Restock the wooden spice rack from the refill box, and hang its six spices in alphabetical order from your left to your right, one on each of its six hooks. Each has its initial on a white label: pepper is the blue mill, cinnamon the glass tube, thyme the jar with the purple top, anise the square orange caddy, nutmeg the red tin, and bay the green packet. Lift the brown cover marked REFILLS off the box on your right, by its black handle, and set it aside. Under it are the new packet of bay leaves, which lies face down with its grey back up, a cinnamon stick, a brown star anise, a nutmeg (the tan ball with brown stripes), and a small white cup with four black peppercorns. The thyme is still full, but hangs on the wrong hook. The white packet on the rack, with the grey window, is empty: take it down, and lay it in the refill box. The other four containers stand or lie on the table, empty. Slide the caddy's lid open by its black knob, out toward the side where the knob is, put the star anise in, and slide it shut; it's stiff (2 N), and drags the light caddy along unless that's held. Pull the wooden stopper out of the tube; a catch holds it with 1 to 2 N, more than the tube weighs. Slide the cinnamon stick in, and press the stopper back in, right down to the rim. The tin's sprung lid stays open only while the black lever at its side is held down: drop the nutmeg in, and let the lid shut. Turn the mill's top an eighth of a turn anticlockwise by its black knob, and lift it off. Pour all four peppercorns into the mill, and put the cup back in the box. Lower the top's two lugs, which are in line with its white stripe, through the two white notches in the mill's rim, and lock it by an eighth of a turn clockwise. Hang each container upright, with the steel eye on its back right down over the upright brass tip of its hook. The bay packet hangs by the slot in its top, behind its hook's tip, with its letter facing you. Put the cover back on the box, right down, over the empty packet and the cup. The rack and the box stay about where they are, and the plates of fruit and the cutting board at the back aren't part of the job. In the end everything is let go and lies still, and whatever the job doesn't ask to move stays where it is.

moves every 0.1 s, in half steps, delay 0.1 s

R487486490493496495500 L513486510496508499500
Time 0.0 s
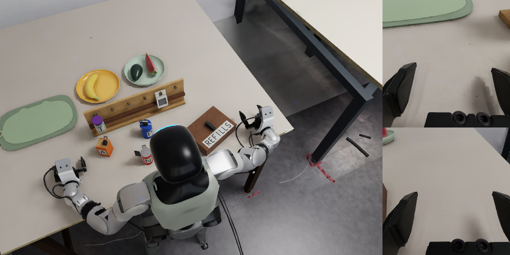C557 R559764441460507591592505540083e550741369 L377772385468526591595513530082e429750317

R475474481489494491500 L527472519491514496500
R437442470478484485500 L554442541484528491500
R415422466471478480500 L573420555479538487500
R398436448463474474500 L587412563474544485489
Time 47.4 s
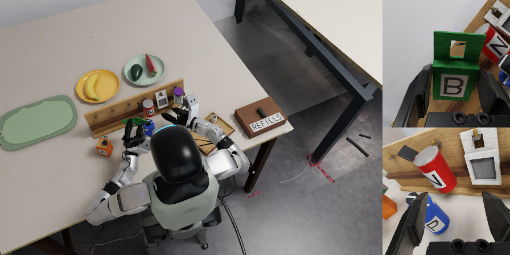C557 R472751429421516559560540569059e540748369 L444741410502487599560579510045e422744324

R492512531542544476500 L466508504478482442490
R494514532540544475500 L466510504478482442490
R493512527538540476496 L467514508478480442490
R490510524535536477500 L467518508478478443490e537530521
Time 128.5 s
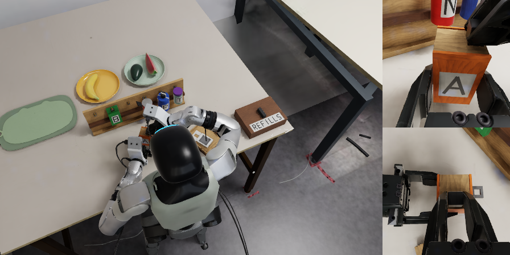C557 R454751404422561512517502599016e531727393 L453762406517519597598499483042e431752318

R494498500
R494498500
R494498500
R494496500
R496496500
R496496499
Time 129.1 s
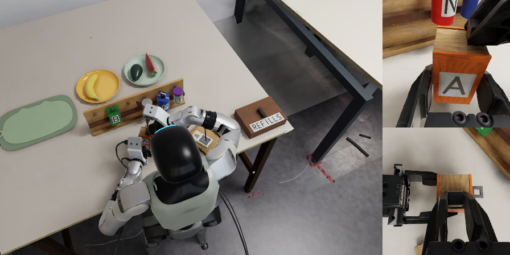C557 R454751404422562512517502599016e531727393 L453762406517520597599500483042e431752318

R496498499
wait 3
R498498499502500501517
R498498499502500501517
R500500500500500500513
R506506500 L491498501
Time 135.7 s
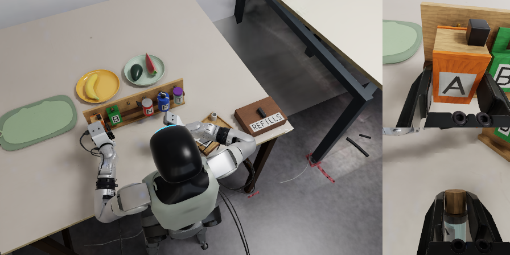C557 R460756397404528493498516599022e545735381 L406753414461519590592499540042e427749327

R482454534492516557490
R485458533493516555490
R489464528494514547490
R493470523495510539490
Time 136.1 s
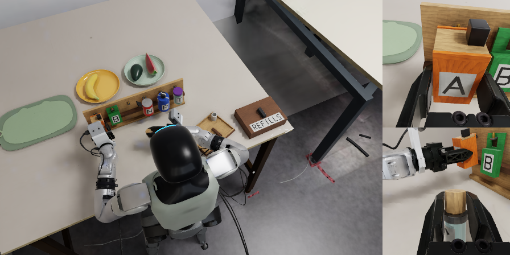C557 R455749403401491503501524597022e538744376 L406753414461519590592499540042e427749327

R496478516498508527490
R498484510496506520490
R500488504497502512490
R500490500500500506490
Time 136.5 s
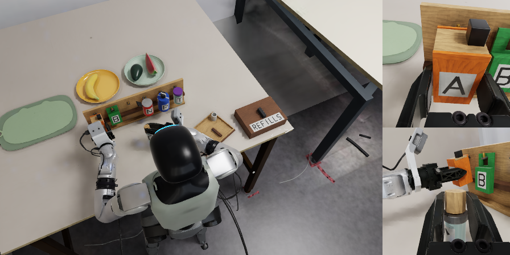C557 R454746406403476509502526596022e534748374 L406753414461519590592499540042e427749327

R501492498
R500492496
R500492496
R500492496
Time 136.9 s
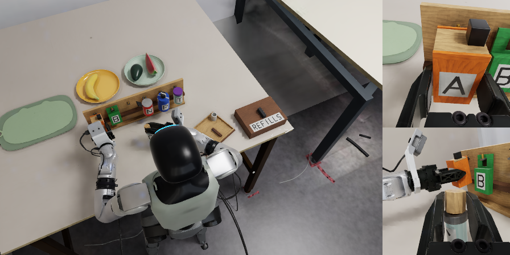C557 R454746406403476509503526596022e533748374 L406753414461519590592499540042e427749327

R500492496
R500494496
hold
hold
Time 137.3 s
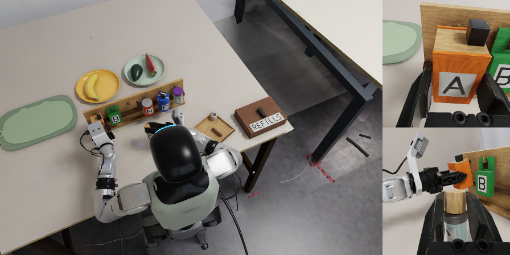C557 R454745406404474509502526597022e534748374 L406753414461519590592499540042e427749327

hold
L500500500499500502514
L500500500499500502512
L500500500499500502510
hold
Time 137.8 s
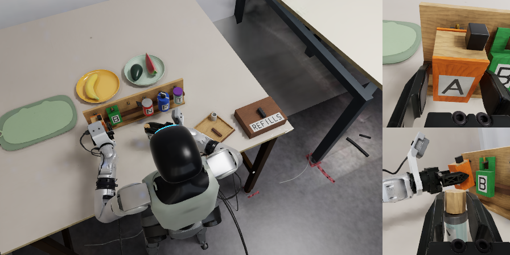C557 R454745406404474509502526597022e534748374 L407753414461519590592499540052e427749327

hold
hold
L507496481
L515494463
L536492439501504498500
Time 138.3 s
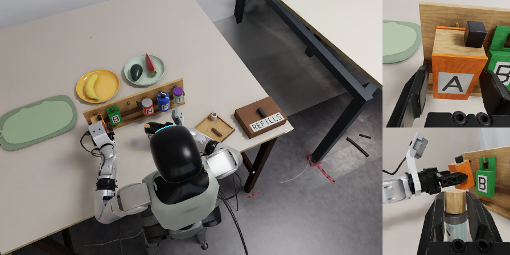C557 R454745406404474509502526596022e534748374 L407753413461519590592500539052e427749327

L550486425503508497500
L580490425505522493500
L602494434508532490500
L619498447509540489500
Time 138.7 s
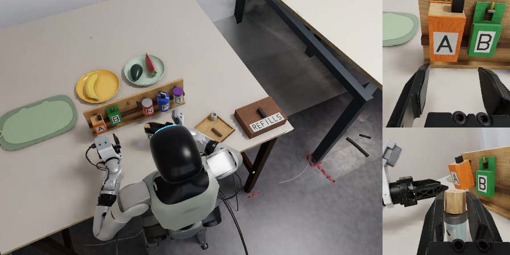C557 R454745406404474509502526596022e534748374 L417754399468521593595499533052e429748312

L629506457508546486500
L629510468507550488490
L628516476505552487490
L611518493505548487494
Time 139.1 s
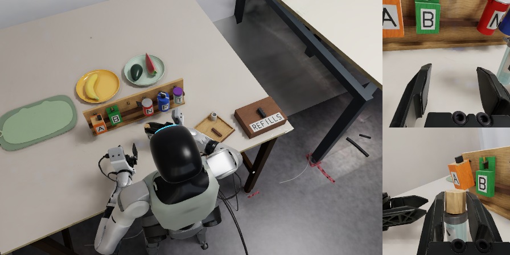C557 R454745406404474509502526596022e534748374 L439755392496518598599490505046e432746302

L591520504503542488500
L563522510499530491500
L545520507499522493500
L524516503498510495500
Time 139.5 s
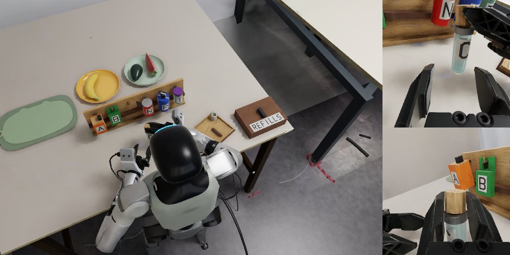C557 R454745406404474509502526596022e534748374 L452757393519515597597486483043e432747304

L513512499497504497500
L505506498
L503506497
L503506497
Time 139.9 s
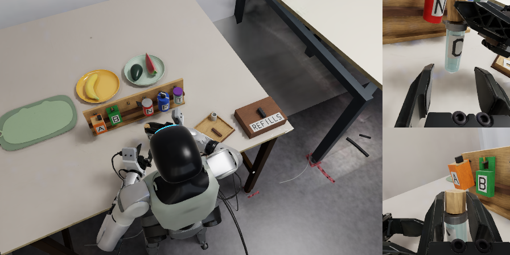C557 R454745406404474509502526596022e534748374 L455758393523515596596484479043e432748305

L503506497
L503506497
L503506497
L501504498
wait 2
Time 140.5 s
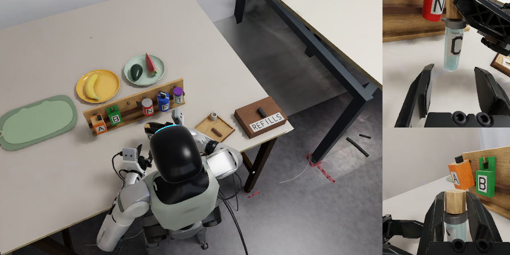C557 R454745406404474509502526596022e534748374 L456758393524515596596484479043e433748306

hold
L502508516501506498500
L506516533503512497500
L510516549501508496500
L514514555
L515510547
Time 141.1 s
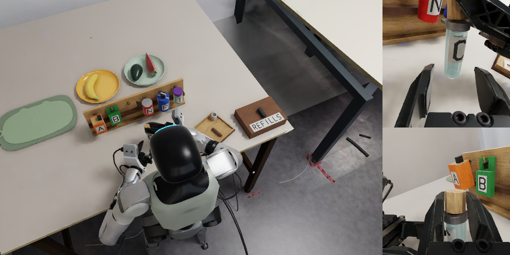C557 R454745406404474509502526596022e534748374 L457760399528513595595483474043e433751311

L512512539
L506508522
L503502510
L499498502501500503460
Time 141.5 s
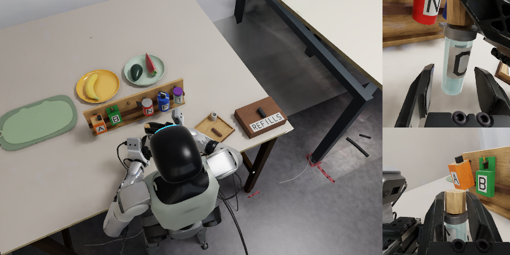C557 R454745406404474509502526596022e534748374 L459762405529514595595481474043e434753317

L499496504501500503460
L501496503502502501472
L501496503502502501477
L499496502502500501477
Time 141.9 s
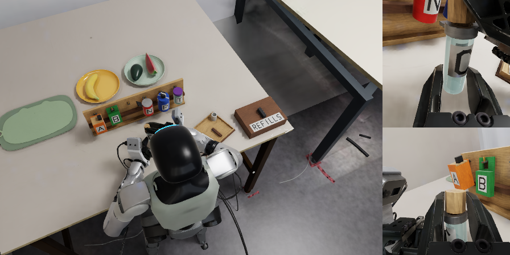C557 R454745406404474509502526596022e534748374 L459762405529515595595481474024e434753317

L499496502502500501477
L499496502
L499496502
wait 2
R498502499500498500519
R498502499500500500519
R499502502500500500515
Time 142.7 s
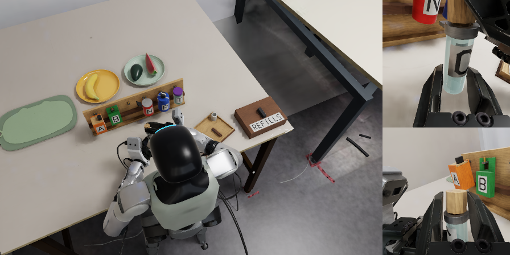C557 R454745405404474508501526597031e534748374 L459762405529515595595482474024e434753317

R500502504
hold
hold
hold
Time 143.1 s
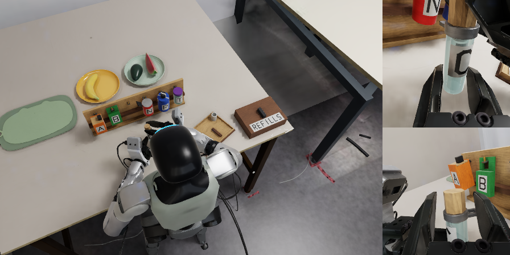C557 R454745406404474508501526597039e534748374 L459762405529514595595482474024e434753317

R518504499
R538510496
R546508497502498486500
R539498499505496472500
R525494497505492457500 L497498501503500510490
